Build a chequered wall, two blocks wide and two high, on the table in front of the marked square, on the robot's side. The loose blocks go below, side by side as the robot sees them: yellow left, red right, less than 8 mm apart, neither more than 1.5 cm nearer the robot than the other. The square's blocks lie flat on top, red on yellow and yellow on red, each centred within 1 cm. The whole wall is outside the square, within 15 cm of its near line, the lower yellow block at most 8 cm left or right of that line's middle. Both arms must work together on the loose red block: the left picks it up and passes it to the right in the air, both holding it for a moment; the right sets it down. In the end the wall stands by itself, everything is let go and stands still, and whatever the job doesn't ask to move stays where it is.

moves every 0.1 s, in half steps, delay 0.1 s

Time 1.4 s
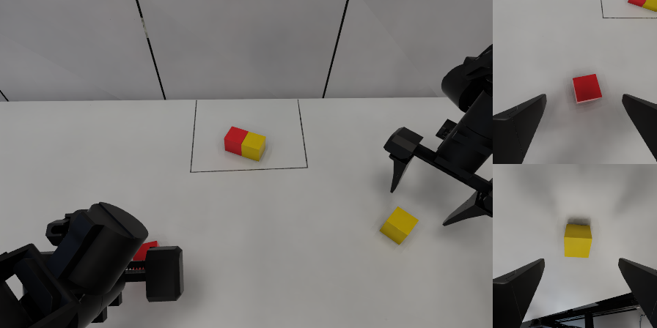C553 R572615318474593475574502432086 L457613296498581558600501503087

R498506499 L505508497
hold
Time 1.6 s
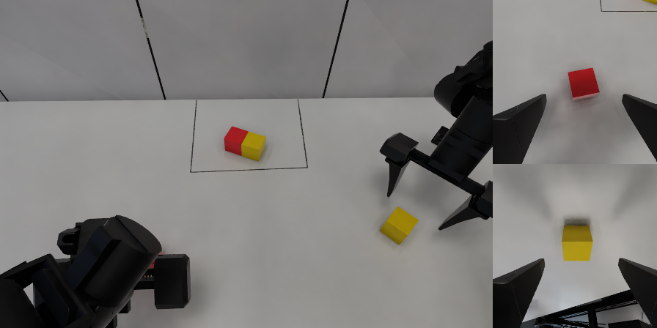C553 R571617318473592471572499430086 L458615295498581558600501503087

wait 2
R494518500 L501518509
R490534499 L503536518
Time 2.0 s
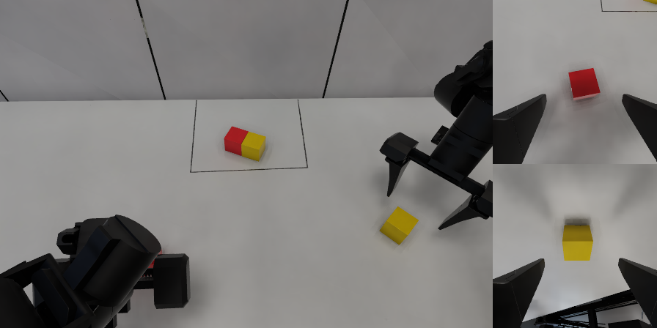C553 R571618317473592471572499430086 L458615296497581558600501503087

R489544496500502500486 L502546520499502502491
R493544496500502500486 L503546516500502500491
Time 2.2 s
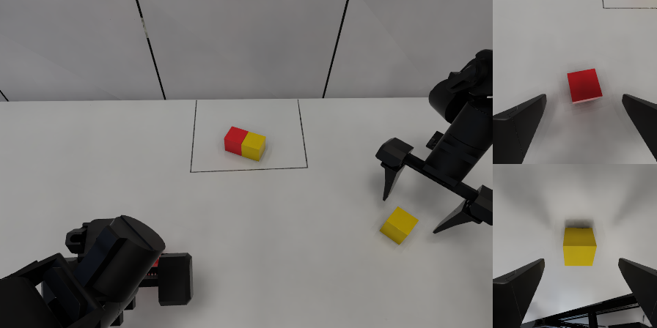C553 R570621317473592471572499431082 L458619298497581558600501503082

R496542494500502500481 L503544511500502500489
R497538495500500500492 L499540508500500500490
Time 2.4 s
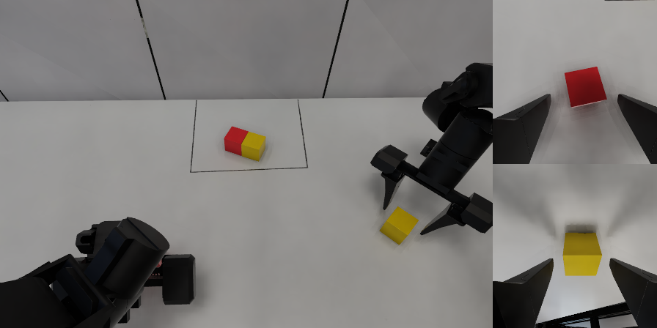C553 R569626317473592472571500430066 L459624299498581558600501502073

R499522497500500500460 L501524504500500500460
R498510499500500500460 L500508500500500500460
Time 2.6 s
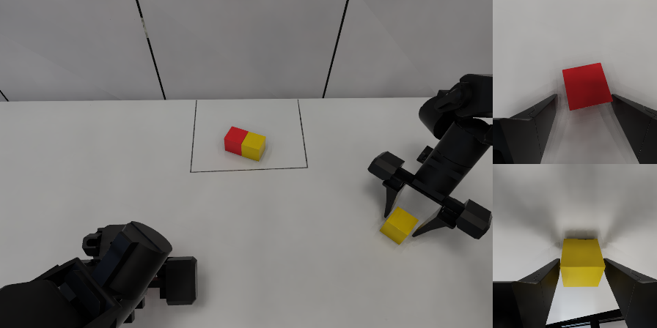C553 R569629316473592472571500430048 L459628300498581558600501502058

R500502500500500500460 L500500500500500500460
R500502500500500500465 L500502500500500500463
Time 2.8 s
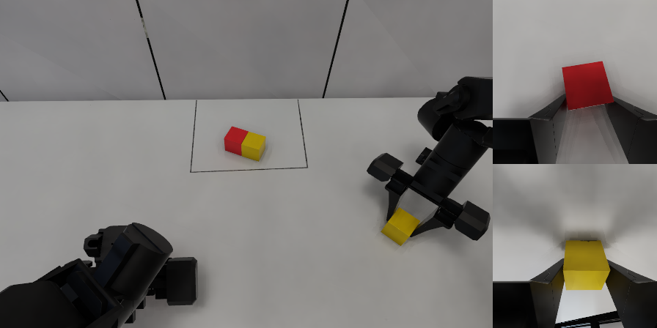C553 R569630316473592472571500430036 L459628300498581558600501502038

R501478498498500499465 L502480501500500500464
R501456498498500499465 L500460500500500500464
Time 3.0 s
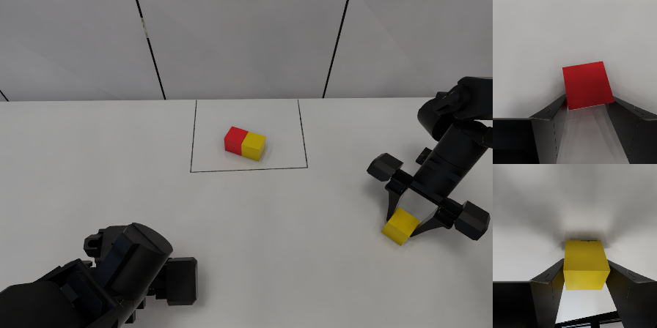C553 R569629316473592472571500430036 L459627300498581558600501502038

R468436509503508497490 L511430506494518504490
R436430515504518493490 L522416511491534510490
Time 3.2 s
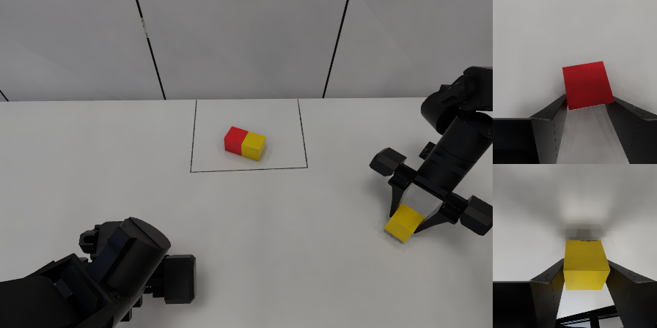C553 R567623317473592472571499429036 L459621300498582557600503500038

R396460523505530491490 L535430515486556517490
R377492530506536494490 L543452518486570519490
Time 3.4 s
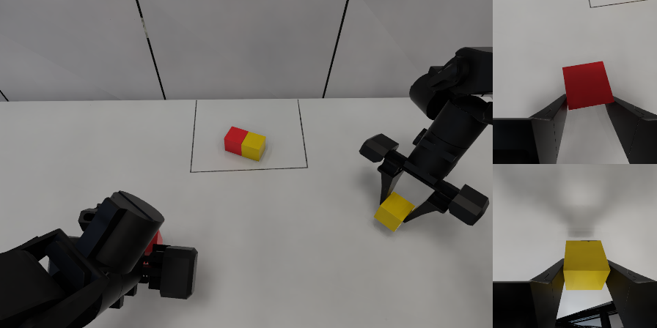C553 R560618318474593475566498424036 L461615301502585553599506486038

R366510533505542497490 L544468520488578517490
R368510533504544499490 L545476518491582516490
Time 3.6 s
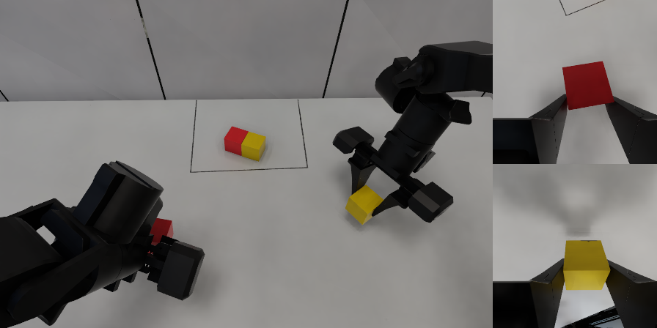C553 R544618322473595483552499415036 L467610303512588545588511454038

R368510533503546503490 L544478520496580511490
R368510533502548507490 L546478521500582506490
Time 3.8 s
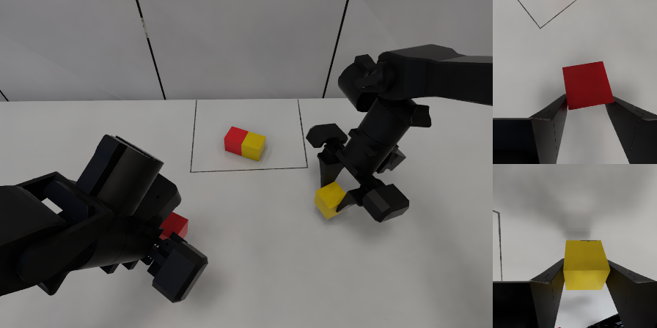C553 R534619324471595487541500409036 L470609305518590540577513437038

R373508531498548512490 L546480519505582504490
R377506530496546513490 L545480518508582501490
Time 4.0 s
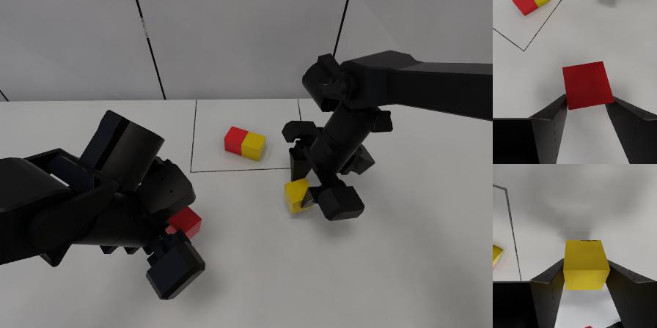C553 R520620327467594492525501403036 L475607307527590534556514418038

R409504523496536511490 L541482517511576497490
R436502515497526510490 L538482518514570494490
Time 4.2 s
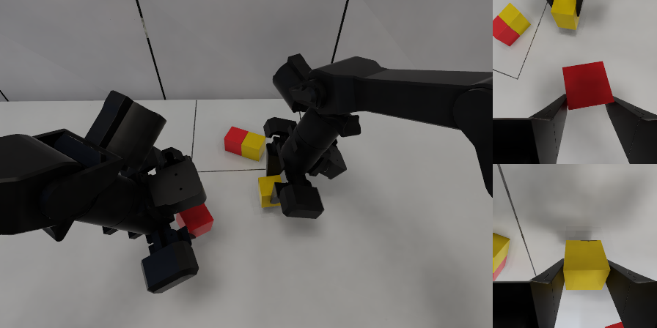C553 R509621330462593497510500400036 L479605308536589527531516406038

R470502509498512506490 L529484514514552494490
R491500503 L522488509510538495490
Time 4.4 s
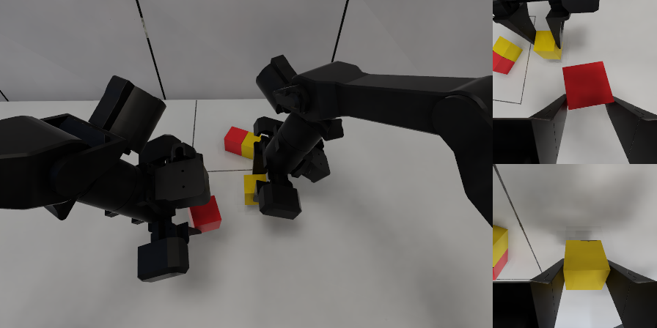C553 R503622331460592499502500400036 L482604310544587522509520402038

L511494504505518497490
L503496503
